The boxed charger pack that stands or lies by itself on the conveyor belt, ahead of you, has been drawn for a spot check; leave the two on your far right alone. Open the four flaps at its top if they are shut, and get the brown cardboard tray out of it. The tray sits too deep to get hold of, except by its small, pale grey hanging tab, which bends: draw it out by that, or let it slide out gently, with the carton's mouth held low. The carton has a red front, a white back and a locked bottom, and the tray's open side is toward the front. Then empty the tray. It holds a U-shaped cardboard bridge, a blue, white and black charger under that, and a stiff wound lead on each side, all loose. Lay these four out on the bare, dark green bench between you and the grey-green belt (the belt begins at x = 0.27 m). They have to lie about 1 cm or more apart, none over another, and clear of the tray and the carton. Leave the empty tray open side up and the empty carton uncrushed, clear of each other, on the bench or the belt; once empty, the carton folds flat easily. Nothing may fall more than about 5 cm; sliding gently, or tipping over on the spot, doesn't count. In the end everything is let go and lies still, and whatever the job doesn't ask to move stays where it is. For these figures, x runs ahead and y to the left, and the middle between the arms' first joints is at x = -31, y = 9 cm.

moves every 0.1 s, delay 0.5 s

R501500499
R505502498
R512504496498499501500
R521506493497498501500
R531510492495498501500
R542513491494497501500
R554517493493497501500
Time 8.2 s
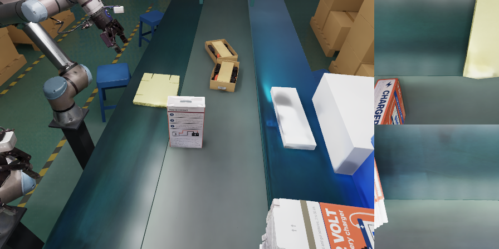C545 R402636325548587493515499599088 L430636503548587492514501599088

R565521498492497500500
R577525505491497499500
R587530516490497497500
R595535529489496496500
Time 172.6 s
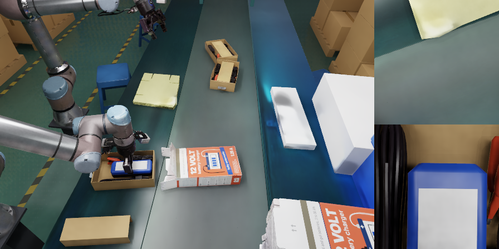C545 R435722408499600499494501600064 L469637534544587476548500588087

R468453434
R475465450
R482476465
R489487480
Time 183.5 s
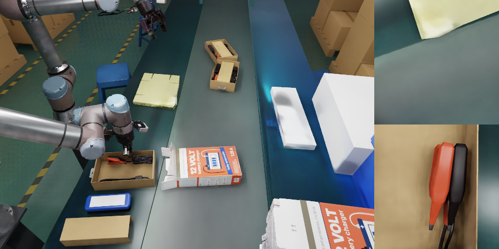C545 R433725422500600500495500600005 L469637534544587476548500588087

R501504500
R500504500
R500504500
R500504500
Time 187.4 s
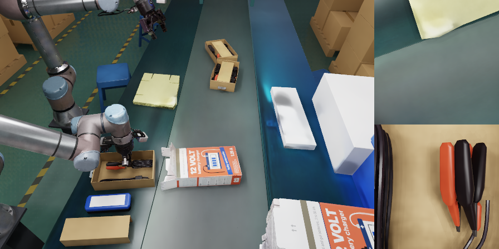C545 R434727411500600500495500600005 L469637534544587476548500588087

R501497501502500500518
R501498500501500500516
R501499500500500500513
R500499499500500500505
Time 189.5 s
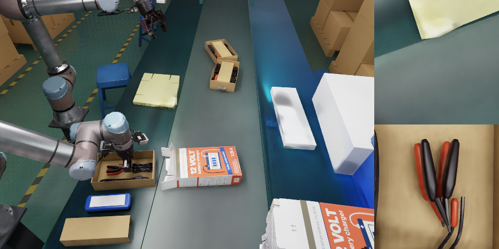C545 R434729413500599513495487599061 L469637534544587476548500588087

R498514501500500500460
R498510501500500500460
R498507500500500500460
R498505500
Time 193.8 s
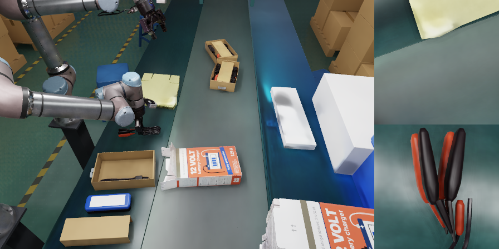C545 R439731469500600499495501600042 L469637534544587476548500588087

hold
hold
hold
hold
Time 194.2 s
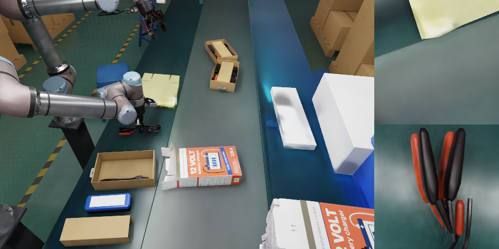C545 R439733472500600499495501600042 L469637534544587476548500588087

R500503499
R500506499
R500509499
R499512499
R499510499500500501517
R499508499500500501517
R499505499500500501517
R500503499500500501517
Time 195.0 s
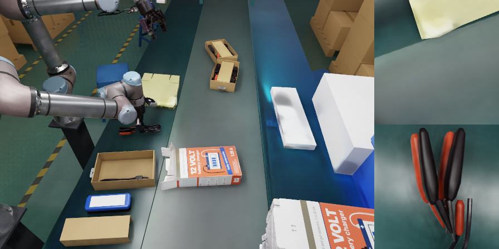C545 R439733473501600499495501600042 L469637534544587476548500588087

R500502499500500501517
R500502499
hold
hold
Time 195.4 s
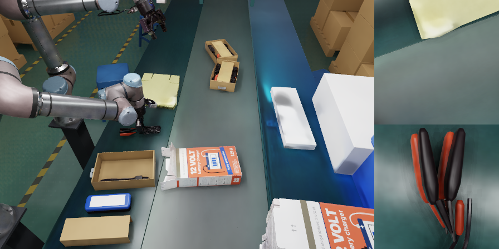C545 R439735473500600500495501600042 L469637534544587476548500588087

hold
hold
hold
hold
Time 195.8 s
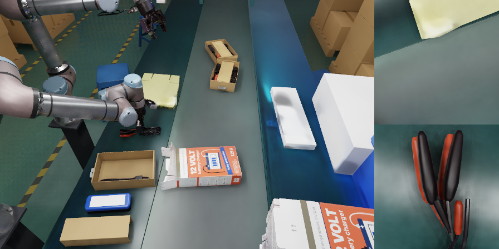C545 R439736472500600500495500600059 L469637534544587476548500588087

hold
R500479500
R500460499
R498447486500500499460
R496439474500500499460
R493442458500500499460
R490446446
R491461455500500500460
R494474467500500500469
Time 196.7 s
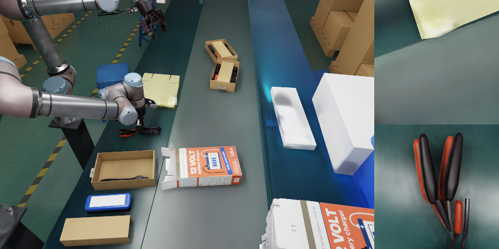C545 R439731472499600499495501600059 L469637534544587476548500588087

R496485481500500500484
R497492490500500500486
R498496495500500500489
R499498497
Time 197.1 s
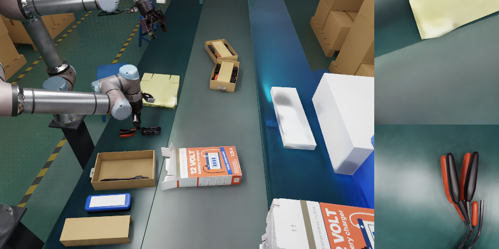C545 R437717462500600499495501600021 L469637534544587476548500588087

R499499498
hold
hold
hold
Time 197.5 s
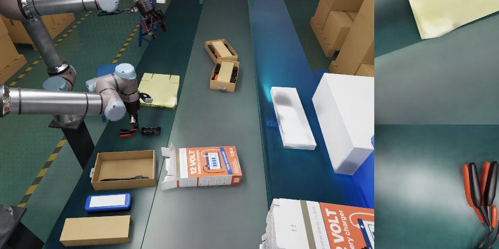C545 R437714458500600499495501600005 L469637534544587476548500588087

hold
hold
R502501492
R506503466
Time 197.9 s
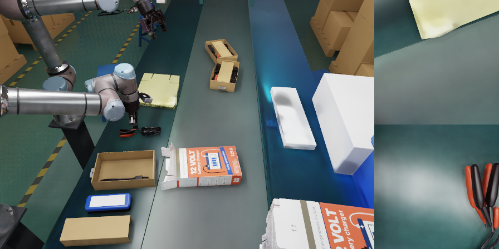C545 R436714457500600499495501600005 L469637534544587476548500588087

R508506430
R507508392
R499513362
R497511386
R486514379
R477515383
R471516389
R472514409
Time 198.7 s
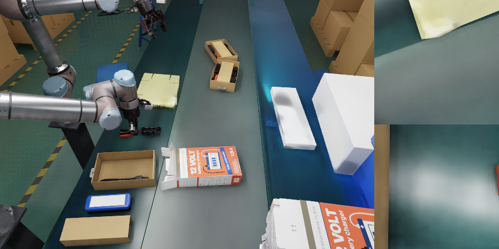C545 R438715439500600499495501600005 L469637534544587476548500588087

R478511438
R486507463
R492504481
R497502491
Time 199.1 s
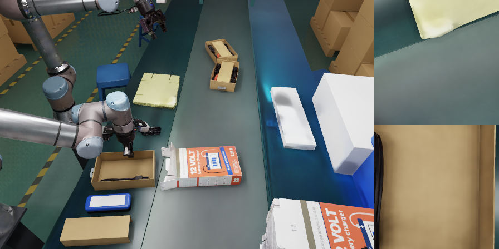C545 R434719410500600500495500600005 L469637534544587476548500588087

R499501496
hold
hold
hold
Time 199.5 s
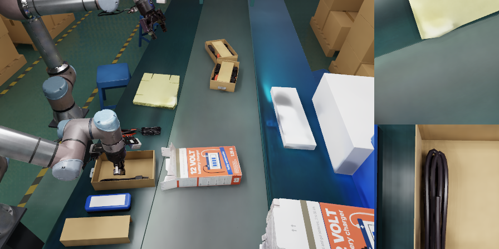C545 R429721395500600500495500600005 L469637534544587476548500588087

hold
hold
hold
hold
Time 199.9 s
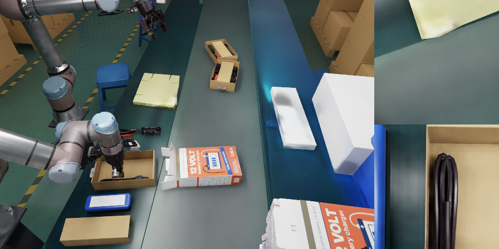C545 R428721394500600500495500600005 L469637534544587476548500588087

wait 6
R500502499
R500502500
R500503500
R501504500
R501505500
R501505500
R500504500
R500504500
R500504500
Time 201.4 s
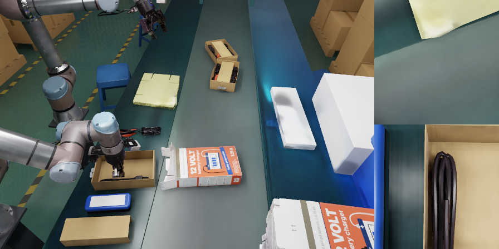C545 R429722395500600499495501600005 L469637534544587476548500588087

R500504500
R501504500
R501505500
R501505500
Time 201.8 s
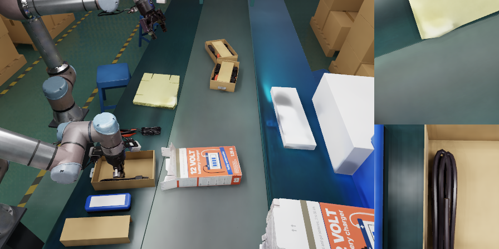C545 R429723395500600499495501600005 L469637534544587476548500588087

R501505500
R500504500
R500504500
R500504500
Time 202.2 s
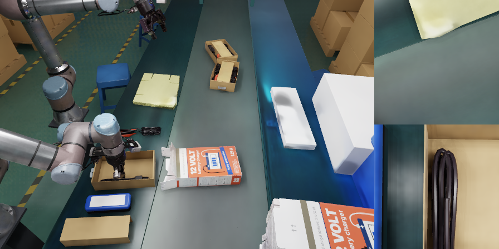C545 R429723395500600499495501600005 L469637534544587476548500588087

R500504500
R500504500
R500505500
R500505500
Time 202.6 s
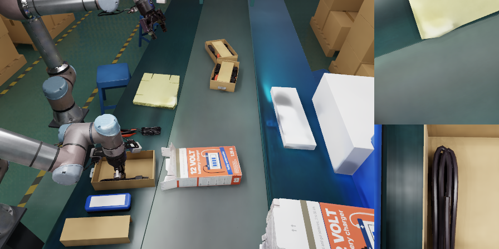C545 R429724395500600499495501600005 L469637534544587476548500588087

R501505500
R500504500
R500504500
R500504500
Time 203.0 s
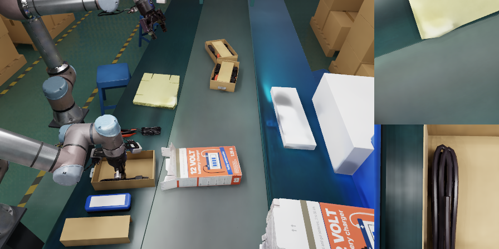C545 R430725395500600499495501600005 L469637534544587476548500588087

R500504500
R500504500
R499505500
R499505500
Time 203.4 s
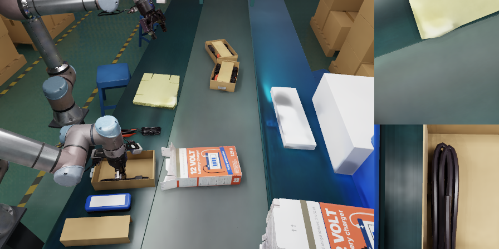C545 R430726395500600499495501600005 L469637534544587476548500588087

R499505500
R499505500
R499504500
R499504500
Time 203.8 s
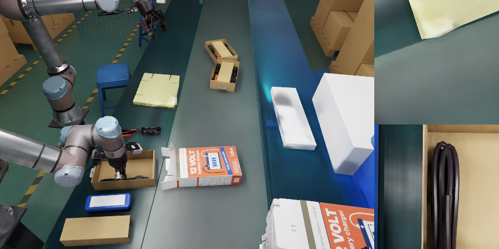C545 R430727395500600499495501600005 L469637534544587476548500588087

R500504500
R500504500
R500505500
R500505500
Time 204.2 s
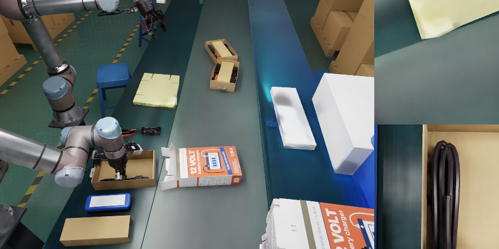C545 R430728395500600499495501600005 L469637534544587476548500588087

R500500500
R500500500
R499499500
R499498500
